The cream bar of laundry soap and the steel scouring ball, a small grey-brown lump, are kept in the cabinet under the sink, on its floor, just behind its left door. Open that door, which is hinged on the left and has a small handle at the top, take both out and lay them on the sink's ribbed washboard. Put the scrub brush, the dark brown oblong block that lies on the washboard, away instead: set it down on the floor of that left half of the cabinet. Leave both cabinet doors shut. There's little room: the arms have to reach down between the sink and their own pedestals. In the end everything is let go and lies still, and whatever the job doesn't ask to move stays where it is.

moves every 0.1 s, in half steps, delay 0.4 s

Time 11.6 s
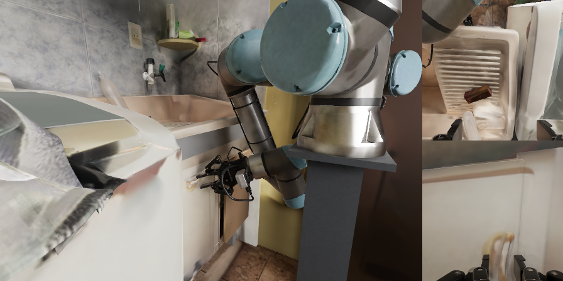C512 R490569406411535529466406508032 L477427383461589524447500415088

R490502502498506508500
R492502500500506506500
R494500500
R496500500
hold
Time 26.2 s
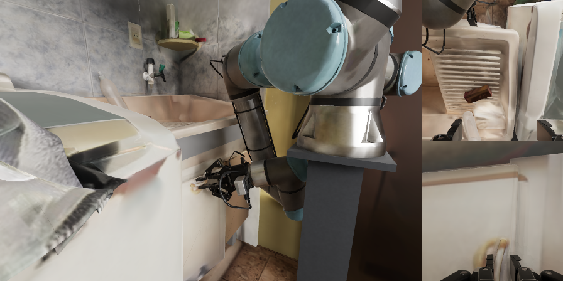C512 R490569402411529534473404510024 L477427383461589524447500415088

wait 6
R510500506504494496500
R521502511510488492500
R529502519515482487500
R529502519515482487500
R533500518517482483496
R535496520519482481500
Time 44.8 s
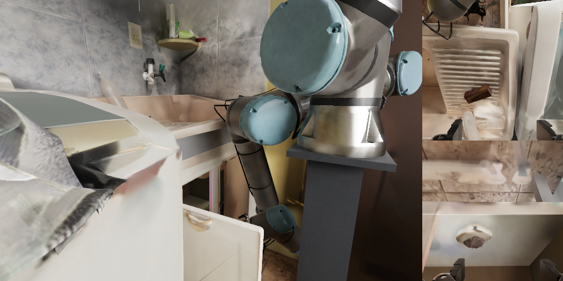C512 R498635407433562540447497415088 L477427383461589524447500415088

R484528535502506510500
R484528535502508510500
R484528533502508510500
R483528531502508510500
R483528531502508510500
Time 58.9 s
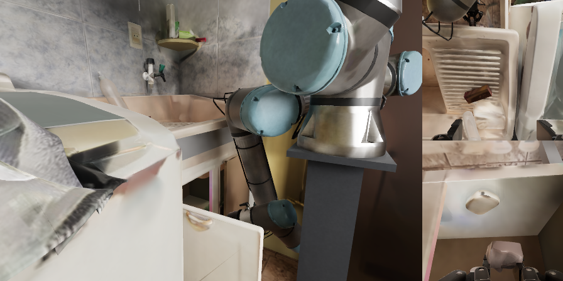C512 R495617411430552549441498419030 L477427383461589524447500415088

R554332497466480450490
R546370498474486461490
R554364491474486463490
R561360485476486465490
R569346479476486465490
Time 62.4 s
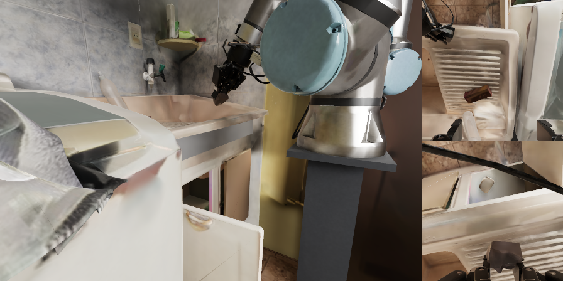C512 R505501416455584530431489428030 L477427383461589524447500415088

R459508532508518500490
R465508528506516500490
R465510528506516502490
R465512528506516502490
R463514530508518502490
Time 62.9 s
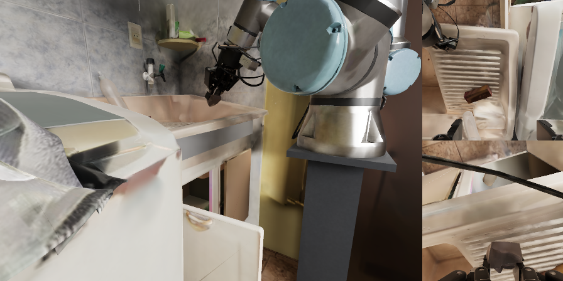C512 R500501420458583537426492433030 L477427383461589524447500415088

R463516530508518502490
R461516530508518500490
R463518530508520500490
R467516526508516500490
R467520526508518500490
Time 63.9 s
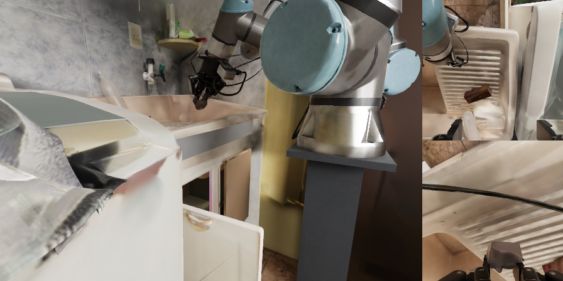C512 R489505428465579550415496447030 L477427383461589524447500415088

R475524519508516500490
R481524515508514500490
R486526511506512500490
R490526508506512500490
R492526506506510500490
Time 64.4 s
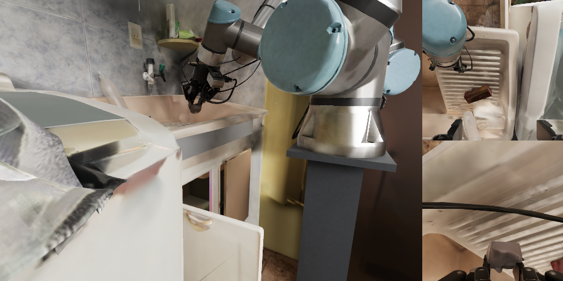C512 R485509432470577556410497456030 L477427383461589524447500415088

R494524506504510500490
R494522504504508500490
R496520504504508500490
R496518504504506500490
R496516502504506500490
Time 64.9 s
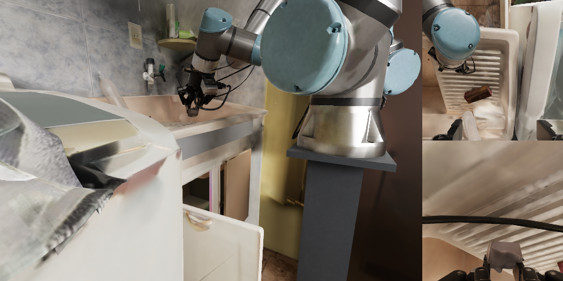C512 R483513434474575561408499462030 L477427383461589524447500415088

R496516502504506500490
R496514502
R496512502
R498512502502504500490
R498510502
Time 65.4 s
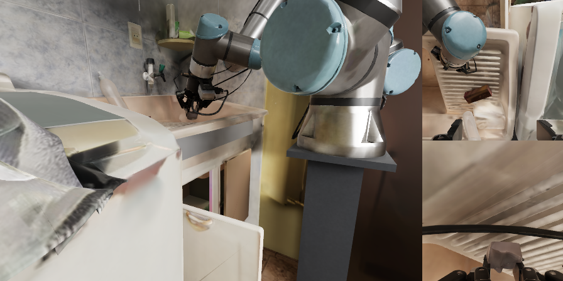C512 R482515434476574563406499465030 L477427383461589524447500415088

R498510502
R498510502502504500490
R498510502
R498510502
R496510502502504500490
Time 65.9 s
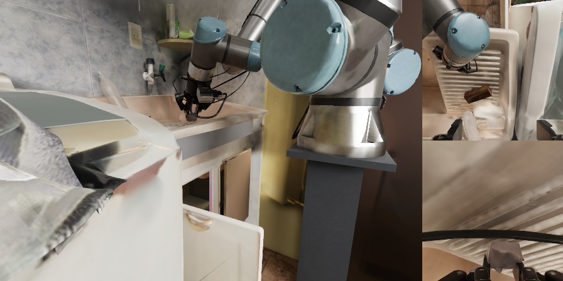C512 R482517434477573564406499467030 L477427383461589524447500415088

R496510502
R496510502502504500490
R498510502
R498508502
R498506502
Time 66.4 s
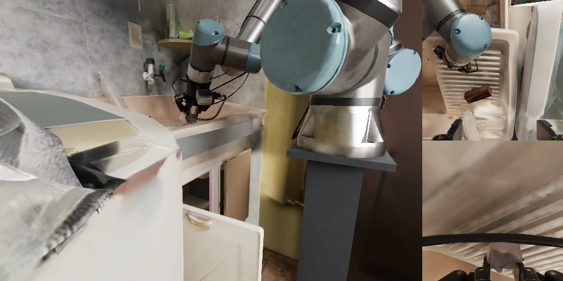C512 R482518434478573565405500468030 L477427383461589524447500415088

R498506502
R500504500502502500527
R500504500502502500527
R500502500502502500527
R500500500500500500527
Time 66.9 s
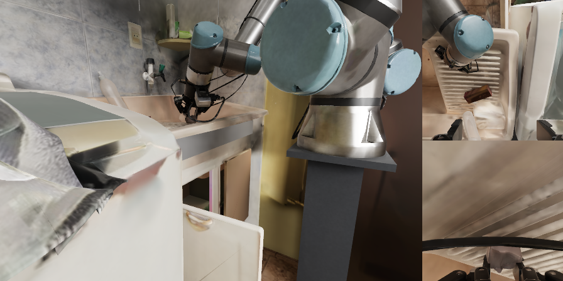C512 R482519435479572566405500470030 L477427383461589524447500415088

R500500500500500500523
R500500500500500500508
hold
hold
hold
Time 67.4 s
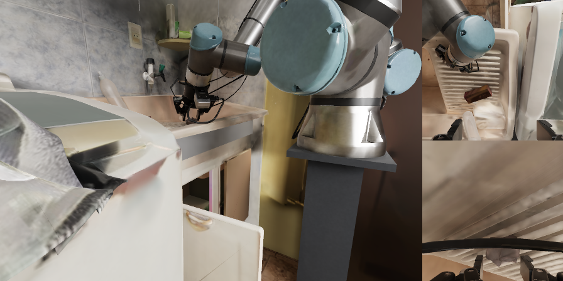C512 R482519435479572567404500470053 L477427383461589524447500415088

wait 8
R500478496498502500500
R500458492498506502500
R496446490496510500500
R489440488496512500500
R467438488494516500506
R443438487494520502506
R437450489494520502512
R438464491494518502512
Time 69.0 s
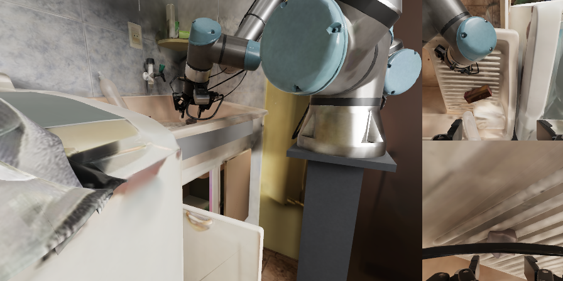C512 R481516434481572566404500472057 L477427383461589524447500415088

R442478495496514500508
R448488496496512500506
R450492498496512500500
R450494498496510500500
R452496498496510500500
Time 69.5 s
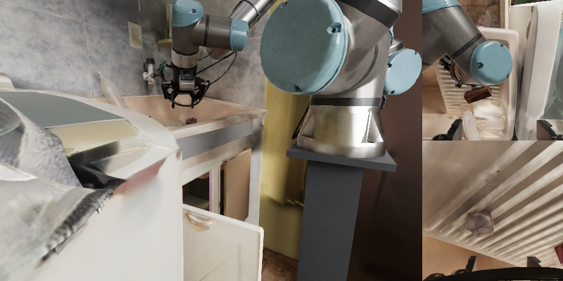C512 R473508432487574566402498482067 L477427383461589524447500415088

R460498498496508500500
R460500498498508500506
R458502498498508500506
R456504498498510500506
R454504500498510500506
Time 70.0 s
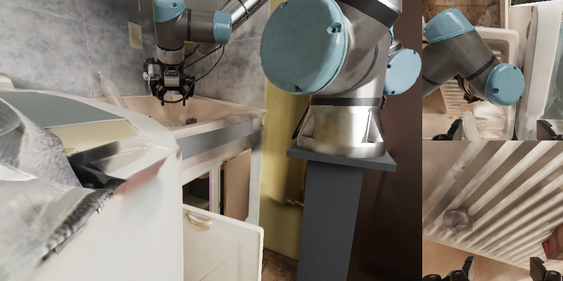C512 R466507432490575565401498487068 L477427383461589524447500415088

R452506500498510500500
R454506500498510500500
R454506500498510500500
R460504500498508500500
R462506500498508500505
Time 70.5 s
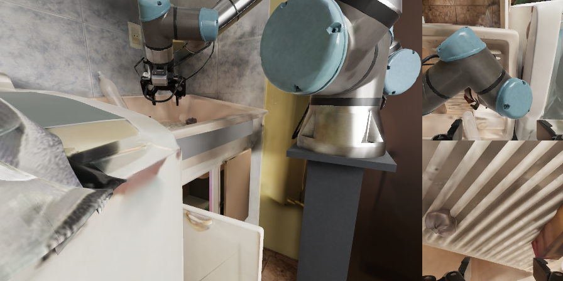C512 R459507431493576565400498492075 L477427383461589524447500415088

R466506500500506500505
R470506499500506500505
R472508499500506500505
R474506499
R476506499
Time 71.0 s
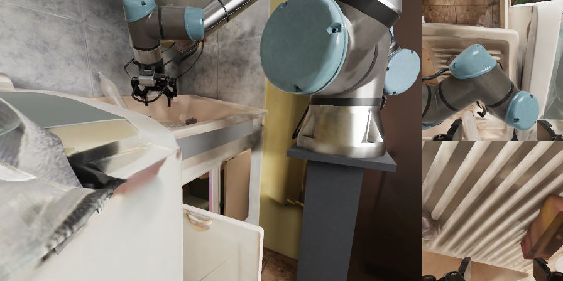C512 R453507431495577564400497496075 L477427383461589524447500415088

R478506499500504500500
R482506501
R484506501500504500500
R486504501
R486504501
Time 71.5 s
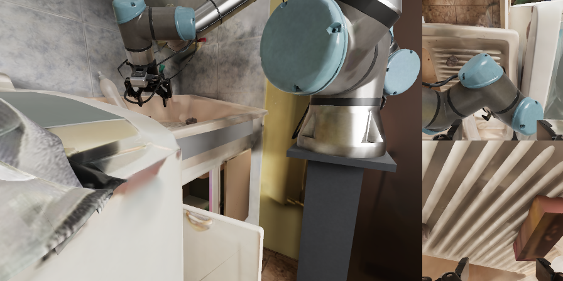C512 R449508431497577564400497499080 L477427383461589524447500415088

R488504501500504500500
R488504501
R490504500
R490504500
R492504500
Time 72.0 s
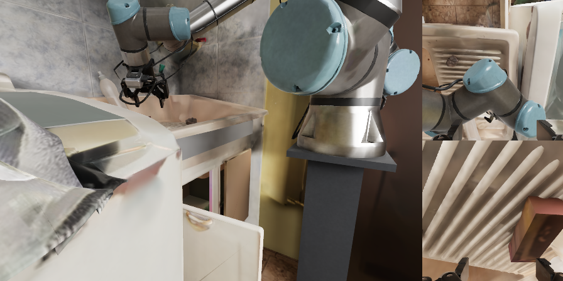C512 R447509431498577564400497500080 L477427383461589524447500415088

R492504500500502498500
R492504500
R492504500
R492504500
R492502500500502500500
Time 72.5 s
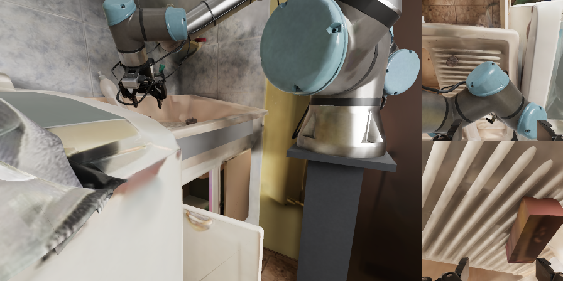C512 R445509431499577564400497501080 L477427383461589524447500415088

R492502500
R492502500
R494504500
R496502502
R498502502
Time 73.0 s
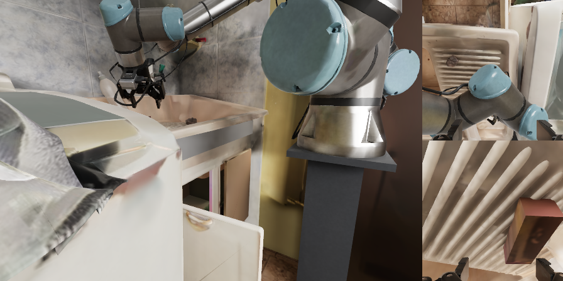C512 R444509431500576564400498502080 L477427383461589524447500415088

hold
hold
hold
R488506501500504500500
R478510501500508500500
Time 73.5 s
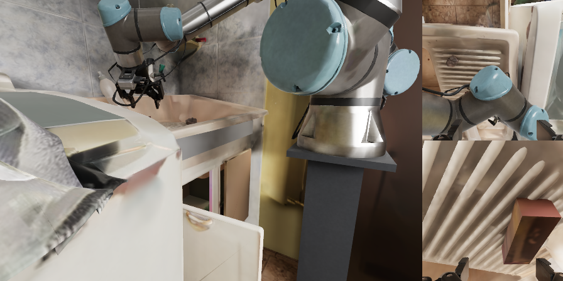C512 R443510431500576564400498503080 L477427383461589524447500415088

R468514501502510500500
R462516502502512500500
R462518502502512500500
R464516502502510500500
R468514501502510500500
R476516503502508500500
R482520503504506498500
R488522505504506498500
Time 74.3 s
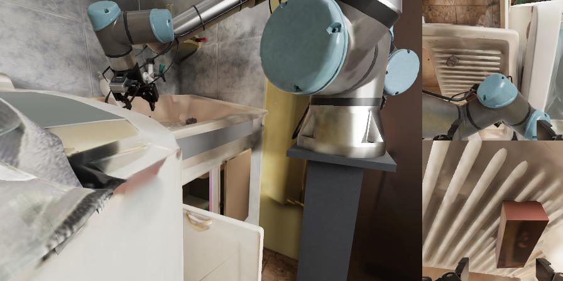C512 R438512431503576565400498508080 L477427383461589524447500415088

R492522506504504498500
R496520506
R496518506504504498500
R498516504
R498516504
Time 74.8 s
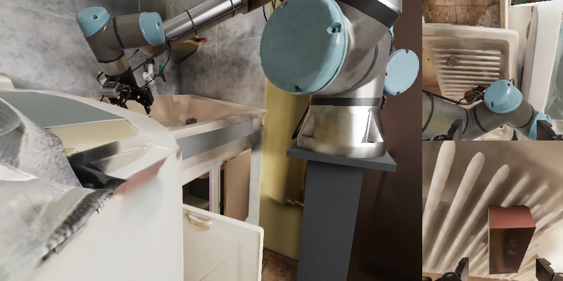C512 R435514432506575566401498512080 L477427383461589524447500415088

R498514504
R498512504504502498500
R498512504
R498510504
R498510502
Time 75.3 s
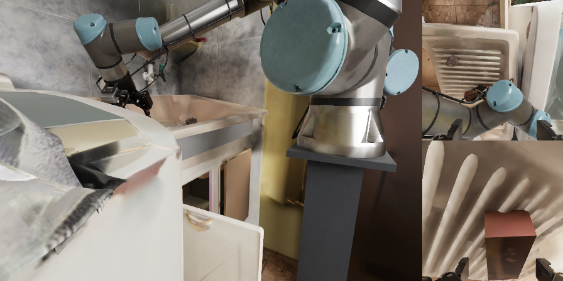C512 R434517432508574567401499513080 L477427383461589524447500415088

R498508502
R498508502502502500500
R500508502
R500508502
R500508502
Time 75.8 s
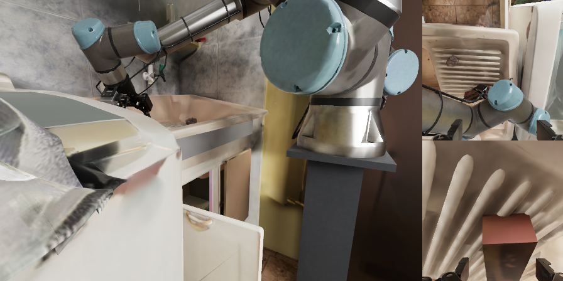C512 R434519433509573568401500514080 L477427383461589524447500415088

R498506502
R498506502502502498500
R498506502
R498506502
R500506502
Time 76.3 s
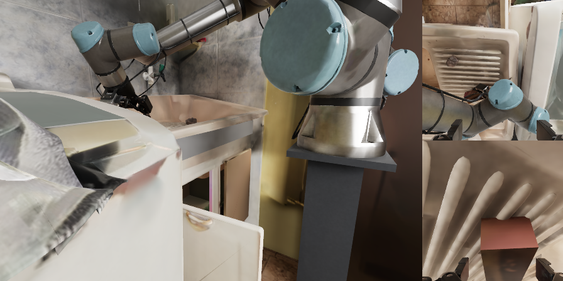C512 R434520433510573568401500515080 L477427383461589524447500415088

hold
hold
R500500500502500500460
R500500500502500500460
R500500500500500500460
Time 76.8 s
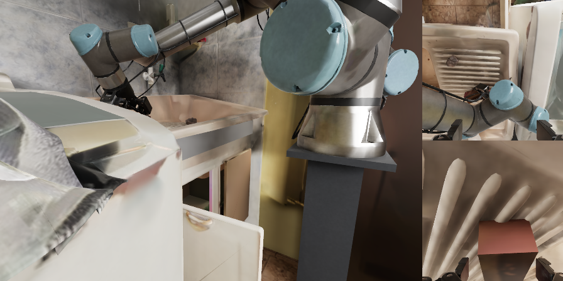C512 R434521434511572568401500516080 L477427383461589524447500415088

hold
R500500498500500500460
R500500498500500500460
R500500498500500500460
R500500498500500500460
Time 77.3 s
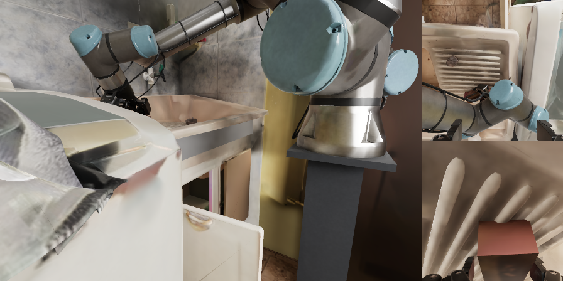C512 R434522434511572569401500516061 L477427383461589524447500415088

R500500500500500500460
hold
hold
hold
hold
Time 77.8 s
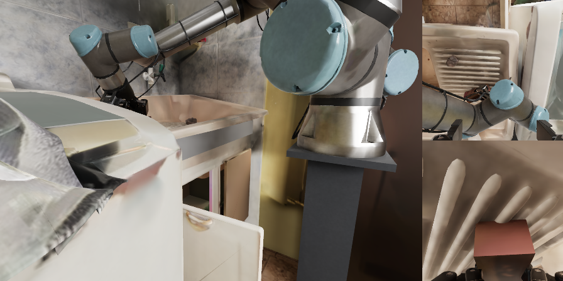C512 R434522434511572569401500516045 L477427383461589524447500415088

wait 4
R500480500490492502490
R500458500480482503490
R510440498470472503490
R518424497464464504490
R536424494458460504490
R552428494456456504490
R556440491462460504490
R556454491468466503490
R550464492474472503490
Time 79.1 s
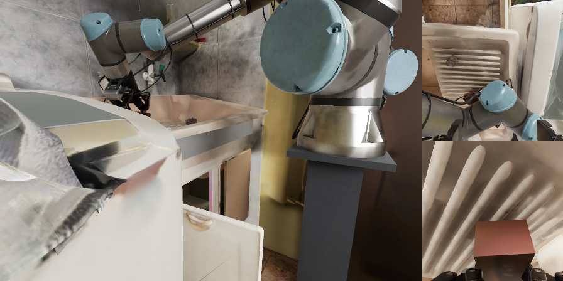C512 R435516434504579561400501506045 L477427383461589524447500415088

R544474492480476503490
R540478494482480503490
R534482494486484503490
R532484495488486503490
R528486495490488502490
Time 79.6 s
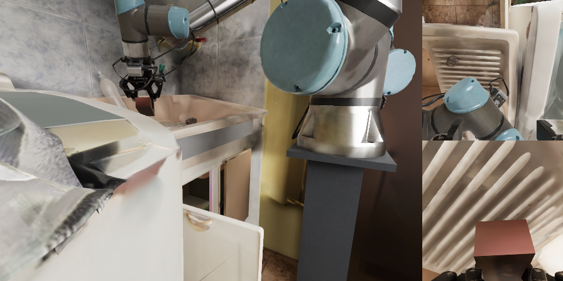C512 R443508432492590544401498486045 L477427383461589524447500415088

R526488495490490502490
R524490495492490502490
R522490495492492502490
R520490495494492502490
R518492495494492502490
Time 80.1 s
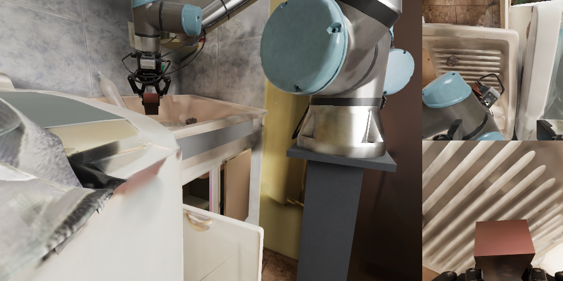C512 R448506432488592537402496479045 L477427383461589524447500415088

R516492497494494502490
R514492497496494502490
R512492497496494502490
R512494497
R510494498
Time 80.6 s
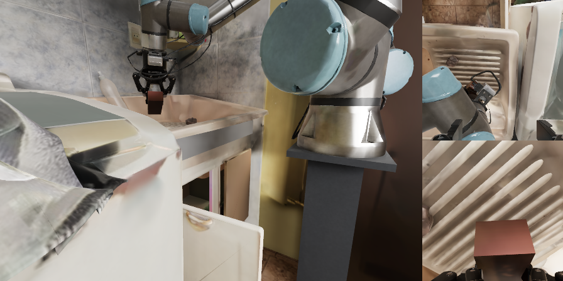C512 R451505431486593533403494474045 L477427383461589524447500415088

R510494498496496500490
R510494498
R508494498
R508494498498496500490
R508494498
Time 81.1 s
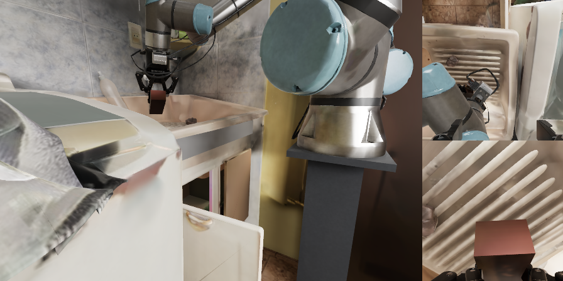C512 R453505430484594531404493472045 L477427383461589524447500415088

R508494498498496502490
R508494500
R508494500496496502490
R508494500
R508494498
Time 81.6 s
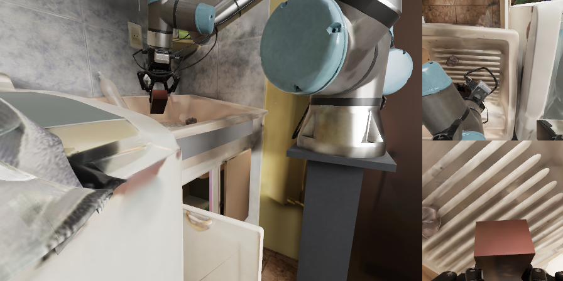C512 R454504430484594529405493470045 L477427383461589524447500415088

R506496498
R504496498
R502496500
R502496500
R502496500
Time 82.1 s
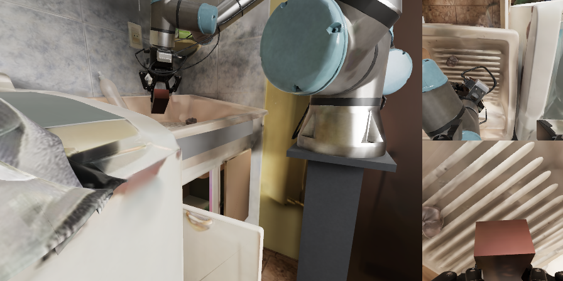C512 R455504430483595528405492469045 L477427383461589524447500415088

hold
hold
hold
hold
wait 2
R510498498498496500490
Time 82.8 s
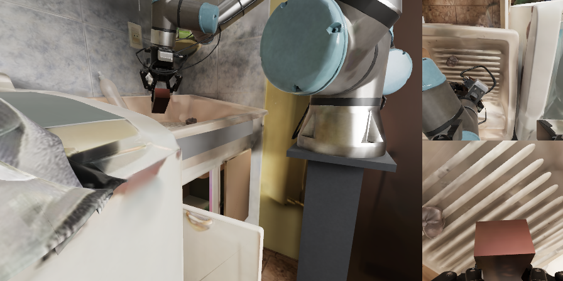C512 R455503430483595527405492469045 L477427383461589524447500415088

R522496493494492502490
R532494491492488502490
R539492486492486502490
R543492486490484502490
R545492486490484504490
R543492486490484504490
R543492484492484504490
R541492482494484504490
R541492480496484504490
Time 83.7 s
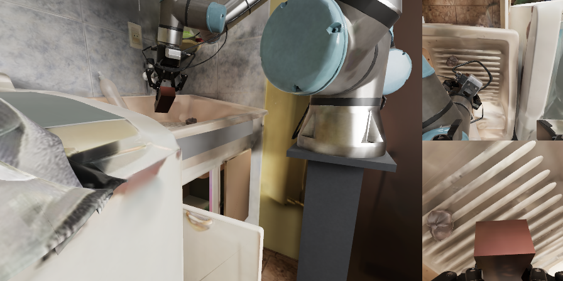C512 R460502428480595523408489463045 L477427383461589524447500415088

R543492478496486504490
R543492478496486504490
R543492478496486504490
R543490478496486504490
R543490478496486506490
